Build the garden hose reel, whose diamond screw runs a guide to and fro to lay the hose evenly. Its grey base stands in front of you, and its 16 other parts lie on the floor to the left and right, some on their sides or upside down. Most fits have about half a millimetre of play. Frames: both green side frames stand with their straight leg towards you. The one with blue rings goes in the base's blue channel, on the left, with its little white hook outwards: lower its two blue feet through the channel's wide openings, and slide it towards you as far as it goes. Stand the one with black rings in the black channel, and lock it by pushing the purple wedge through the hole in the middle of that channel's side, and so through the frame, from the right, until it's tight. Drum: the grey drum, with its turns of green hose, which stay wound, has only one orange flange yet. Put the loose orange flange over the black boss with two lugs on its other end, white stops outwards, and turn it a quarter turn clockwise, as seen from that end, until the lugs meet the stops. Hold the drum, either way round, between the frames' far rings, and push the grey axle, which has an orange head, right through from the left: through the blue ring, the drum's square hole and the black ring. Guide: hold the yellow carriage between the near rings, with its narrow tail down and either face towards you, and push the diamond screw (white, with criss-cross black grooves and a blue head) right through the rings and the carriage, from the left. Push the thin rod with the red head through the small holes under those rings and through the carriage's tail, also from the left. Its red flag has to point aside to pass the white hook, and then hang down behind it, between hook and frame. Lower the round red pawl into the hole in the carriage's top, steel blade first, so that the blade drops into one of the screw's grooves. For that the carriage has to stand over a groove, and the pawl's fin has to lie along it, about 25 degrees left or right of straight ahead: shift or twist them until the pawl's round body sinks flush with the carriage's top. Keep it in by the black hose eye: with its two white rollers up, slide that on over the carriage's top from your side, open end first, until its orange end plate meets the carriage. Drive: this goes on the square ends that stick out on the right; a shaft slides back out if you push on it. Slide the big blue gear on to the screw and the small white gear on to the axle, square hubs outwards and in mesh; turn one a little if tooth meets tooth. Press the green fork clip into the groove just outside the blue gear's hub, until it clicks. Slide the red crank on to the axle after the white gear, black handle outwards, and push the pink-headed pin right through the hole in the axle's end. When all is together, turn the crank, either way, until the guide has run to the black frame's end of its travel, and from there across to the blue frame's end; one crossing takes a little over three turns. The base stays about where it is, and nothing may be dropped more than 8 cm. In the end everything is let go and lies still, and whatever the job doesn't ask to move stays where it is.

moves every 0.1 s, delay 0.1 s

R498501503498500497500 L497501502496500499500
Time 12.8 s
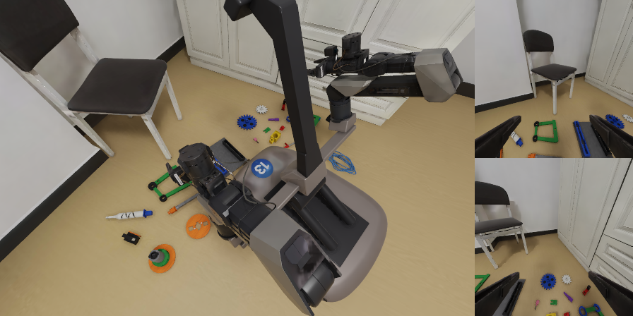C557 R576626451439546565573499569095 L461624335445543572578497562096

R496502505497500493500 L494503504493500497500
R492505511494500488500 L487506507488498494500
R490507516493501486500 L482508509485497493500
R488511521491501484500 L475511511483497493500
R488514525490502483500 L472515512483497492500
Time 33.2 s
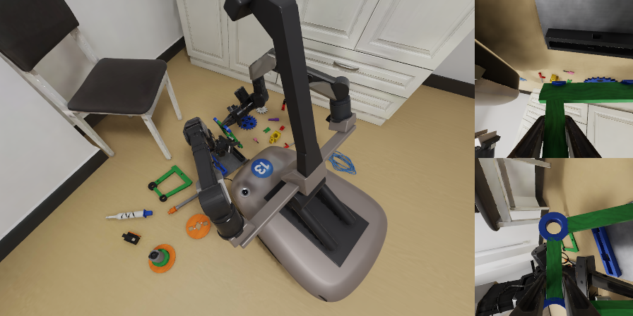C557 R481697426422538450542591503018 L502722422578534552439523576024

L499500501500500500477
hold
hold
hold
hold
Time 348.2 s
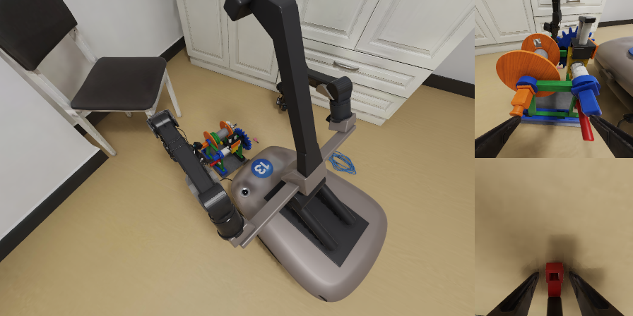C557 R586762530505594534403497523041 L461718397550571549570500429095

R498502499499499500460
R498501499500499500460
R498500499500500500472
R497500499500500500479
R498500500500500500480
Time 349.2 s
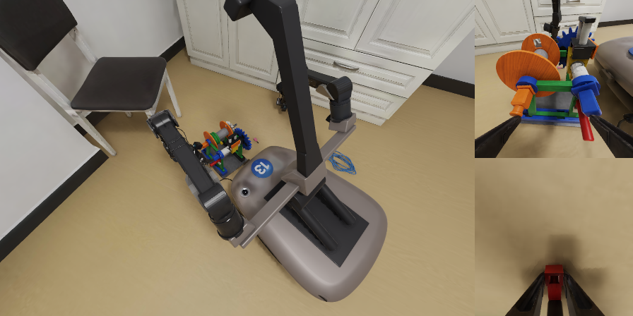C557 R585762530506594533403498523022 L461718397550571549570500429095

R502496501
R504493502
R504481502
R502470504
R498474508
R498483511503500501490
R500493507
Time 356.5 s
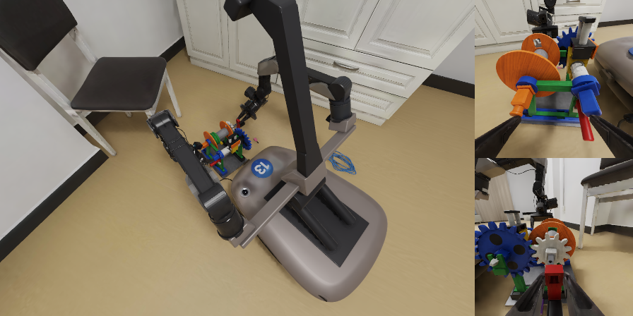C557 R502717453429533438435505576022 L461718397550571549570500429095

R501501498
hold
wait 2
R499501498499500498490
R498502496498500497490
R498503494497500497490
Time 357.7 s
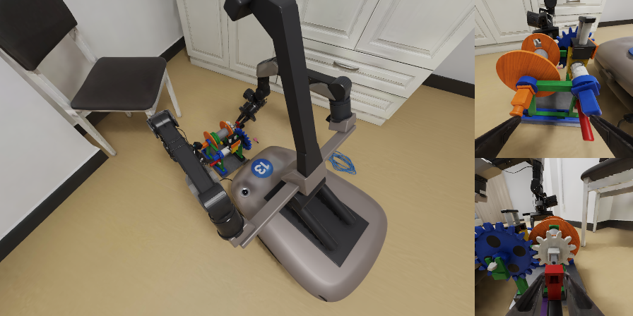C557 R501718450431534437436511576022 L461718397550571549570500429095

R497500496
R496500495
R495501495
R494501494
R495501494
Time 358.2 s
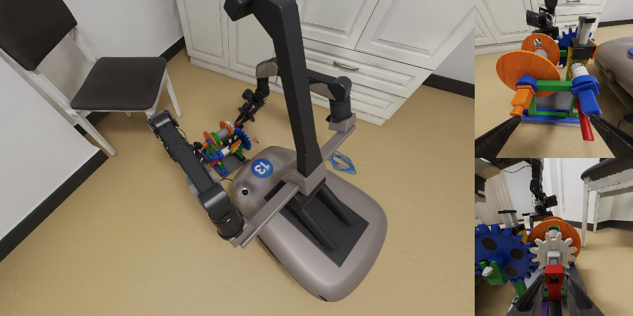C557 R499718448431534436436511576022 L461718397550571549570500429095

R496501494
R496501495
R496501495
R496501496
R496501495
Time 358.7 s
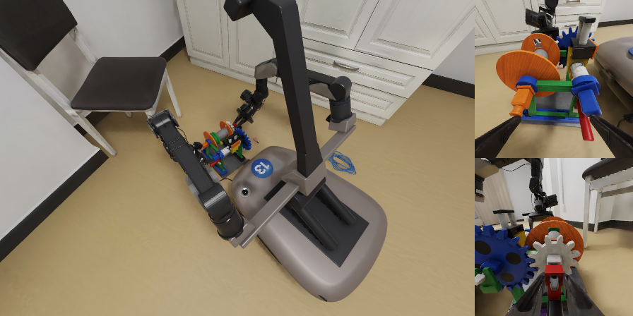C557 R497718446431534436436511576022 L461718397550571549570500429095

R496501496
R497501496
R497501496
R496501496
R497501496
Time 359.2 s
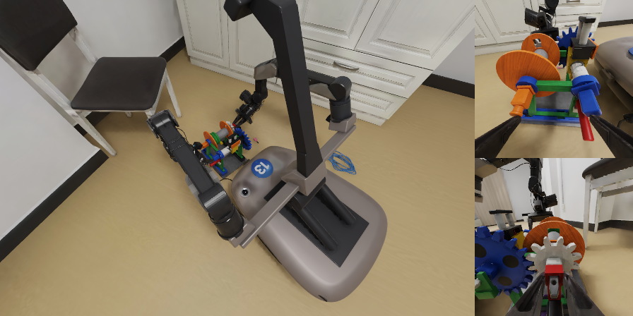C557 R496718446431534436436512576022 L461718397550571549570500429095

R497501496
R500500500
R500500500500500500490
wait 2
R500500500500500500521 L493499494500501500500
R500500500500500500521 L485499488
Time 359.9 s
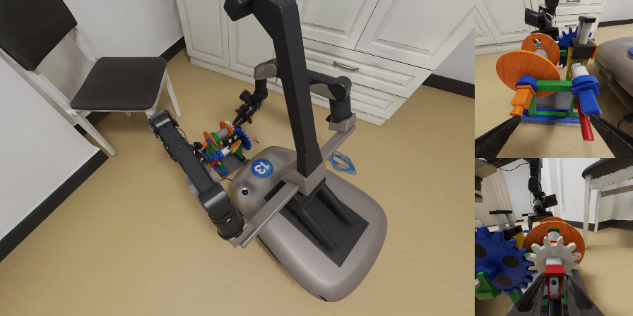C557 R495718446431534436436512576023 L461718397551570549569500428095

R500500499500500500518 L474495480
L465493473498498503500
L465493476497497504500
R506498507 L469487476497498503500
R512495514 L473481474497498501500
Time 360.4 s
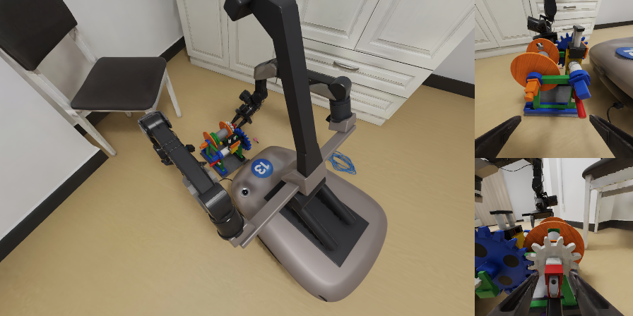C557 R496718445431534436436511576041 L453713390553569549567501426095

R512494516 L475481477497497501500
R517490524 L477485481497497502500
R523487528502501500500 L482488483498498502500
R523487528 L485490484498498502500
R517498522508500499500 L488496487497498502500
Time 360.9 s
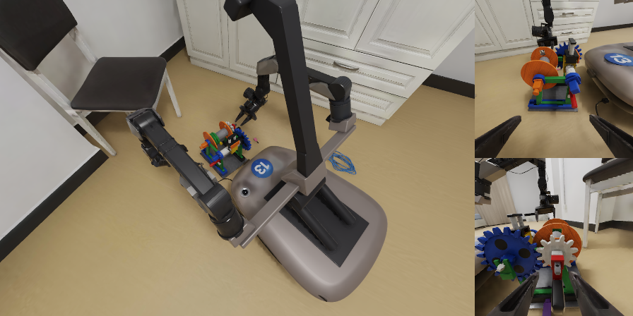C557 R504715452432534435435511575041 L446705384553568550568501427095

R513509515515496499500 L492500491497498502500
R510516504516493498500 L493503492497499502500
R506518498515492498500 L494503492497499502500
R505519496516491498500 L494503492497498502500
R505519495516490498500 L493503492497498502500
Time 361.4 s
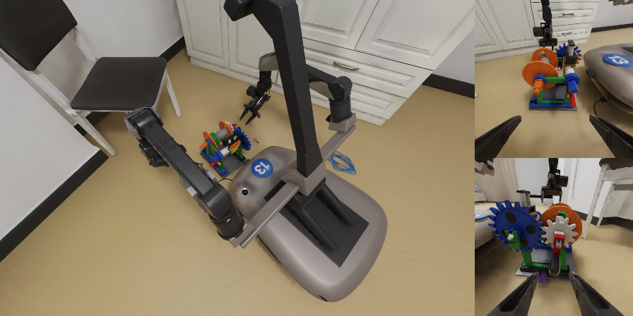C557 R509722456440554441427492568041 L446704383552569550568501427095

R506519494514490498500 L494502494
R507519495514489498500 L496501496
R508518496514488498500 L499501498
R508517496513488498500
R508516497513488497500
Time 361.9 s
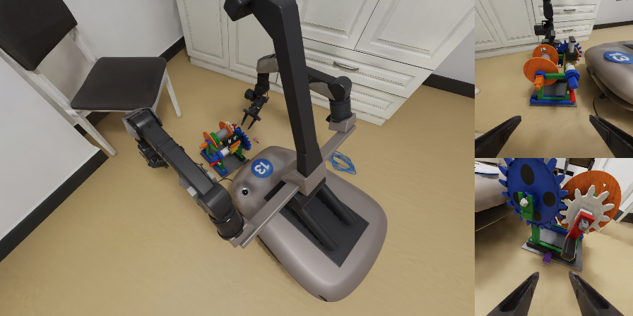C557 R513731455453571447415479548041 L445705382551571549569501428095

R509516497513488497500
R509515497512487497500
R510514498511486497500
R510513498511486497500
R510513499511486497500
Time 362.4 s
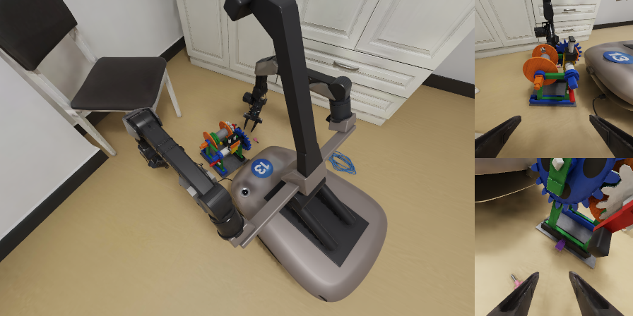C557 R518739455469584456405476521041 L445705382551571549569500428095

R510512499510485496500
R511511499510485496500
R510510500510485496500
R511509500509485496500
R511509500508484495500
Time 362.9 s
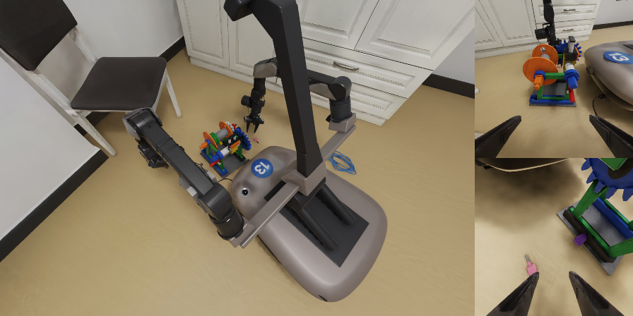C557 R524744456487594468402482488041 L445705381551571549569500428095

R511508501508484495500
R510507501508484495500
R511506501508485495500
R506504500504491497500
R505503500503491497500
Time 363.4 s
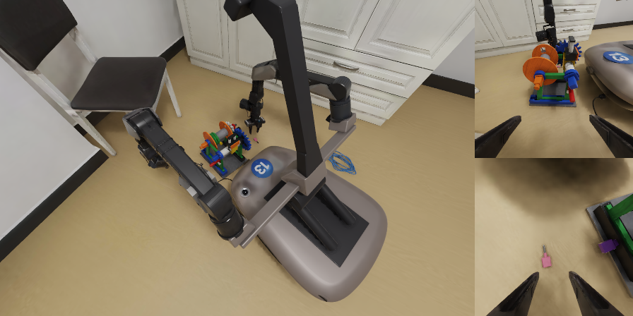C557 R528747457499598478407492465041 L445705381551571549569500428095

R507503502504489496500
R506503500503492497500
R503504499502495498500
R503507499501497499500
R502508499500497499500
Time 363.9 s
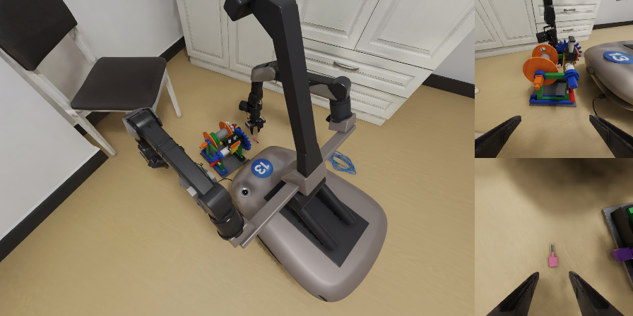C557 R530748458506598483411497454041 L445705381551571549569500428095

R503507499
R502505500
R502502500
hold
hold
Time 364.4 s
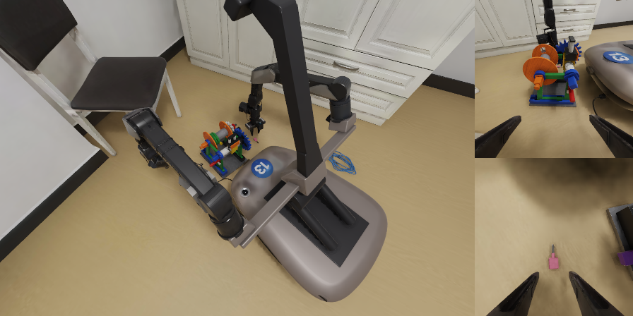C557 R530750458507598483412498453041 L445705381551571549569500428095

hold
R502509499501499500500
R502518498501497500500
R504524496500497500500
R505526495499497499500
R506522497
R507518500500500499500
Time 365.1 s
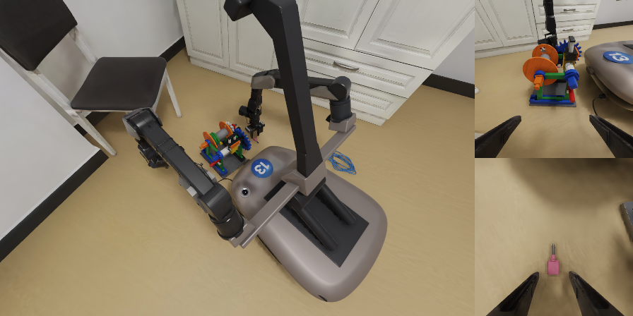C557 R530759457507598484414498449041 L445705381551571549569500428095

R506513500
R504509499
R502505500
R501503500
R501501501500501500460
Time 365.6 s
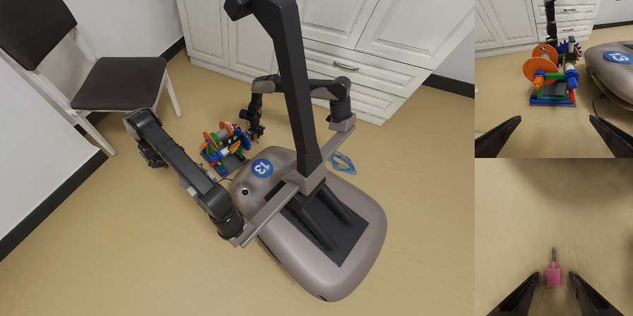C557 R531762456507598484414498448041 L445705381551571549569500428095

R501501501500501500460
R501501501500500500472
R501500501500500500482
R501501501500501500482
R501500501500500500482
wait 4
R500497501
R500495502
R498482499
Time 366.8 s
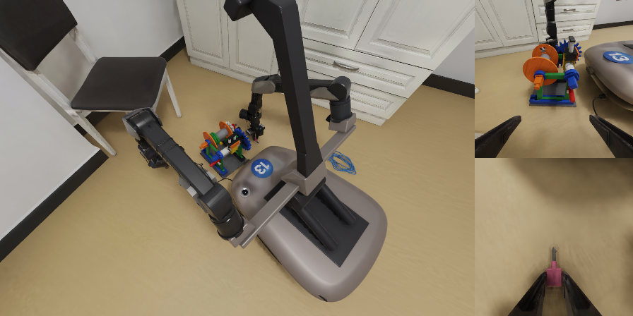C557 R532762456508598484414499449019 L445705381551571549569500428095

R494471497
R490475499
R488485503
R491494500
R494497498
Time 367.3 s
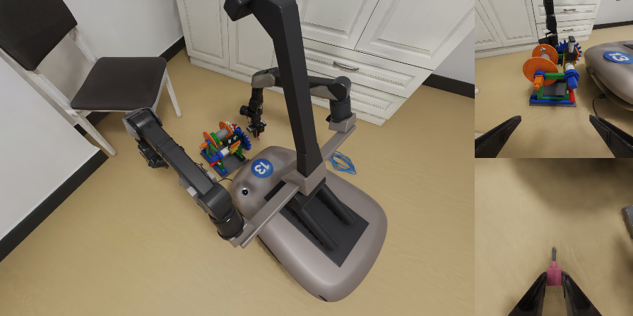C557 R532756458508598484414499449019 L445705381551571549569500428095

R495498497
R496498497
R496499498
R497499499
hold
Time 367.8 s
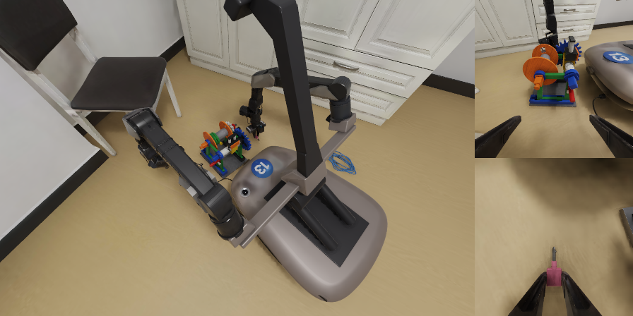C557 R531755456508598484414499449019 L445705381551571549569500428095

hold
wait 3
R500490500
R499481500500501501490
R493474502499508502490
R487473504499514502490
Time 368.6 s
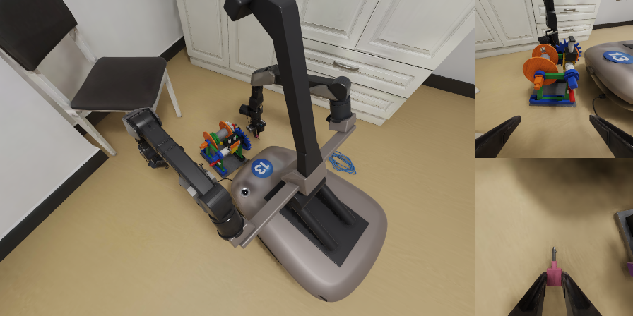C557 R531750456507598483412498453019 L445705381551571549569500428095

R485473504499517502490
R486473503499517503490
R487473501498517502490
R487472502498518502490
R487472502498518502490
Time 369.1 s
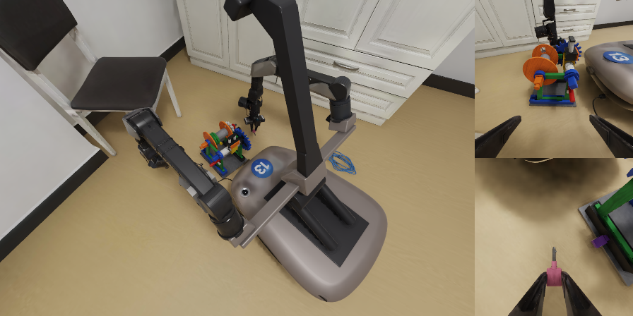C557 R525739457499598480401496484019 L445705381551571549569500428095

R489472501497517502490
R489472501497517502490
R489471500497518502490
R490471500497518502490
R490471499496517501490
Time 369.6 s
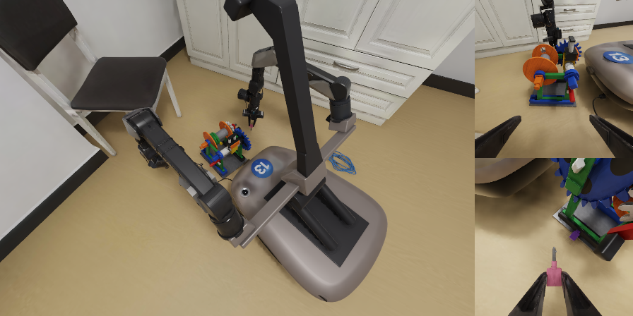C557 R521726456490597476402494518019 L445705381551571549569500428095

R491471499496517501490
R492471499496517501490
R494471498495517501490
R493471498495517501490
R494473498495517501490
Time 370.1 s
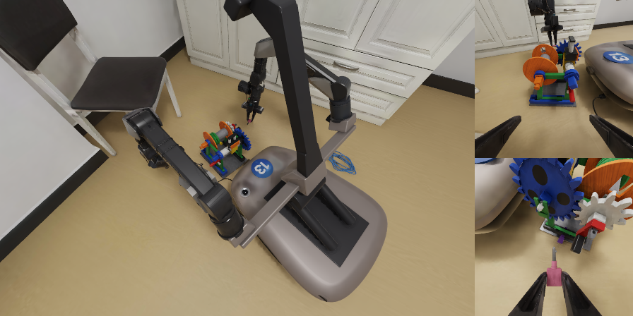C557 R518712455482594472414498551019 L445705381551571549569500428095

R494474497495517501490
R495479499494517500490
R496483501494517500490
R495489501494517499490
R495493500493517499490
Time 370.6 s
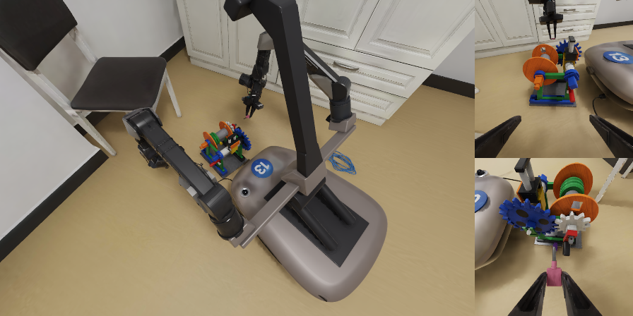C557 R516705454474592469432506573019 L445705381551571549569500428095

R493498499492517499490
R494501499492516499490
R494502500492516499490
R495503500492516498490
R496504500492516497490
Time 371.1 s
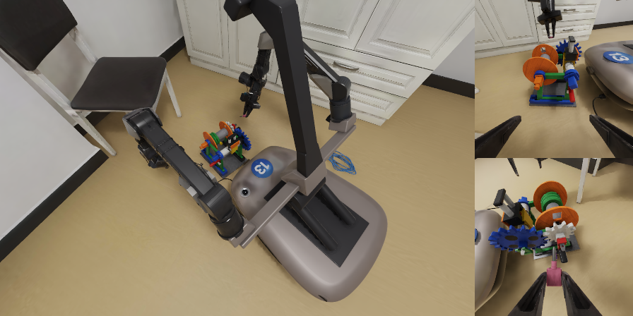C557 R512703452466587465456518588019 L445705381551571549569500428095

R496504499491516498490
R496504499490516498490
R496504500490516497490
R497505500490515497490
R496504500490515497490
